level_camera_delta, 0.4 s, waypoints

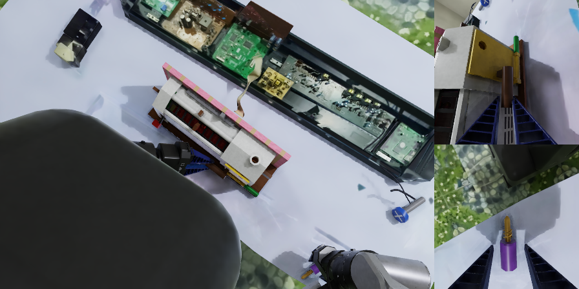R 251 969 -144, -25 95 -16, -54 0 84, 45. L -20 921 115, 87 49 -3, -41 70 -58, 20. Camera 989, 0 98 18, 100 0 0

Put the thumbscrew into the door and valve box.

R500506498500500500501 L500499500500500500499
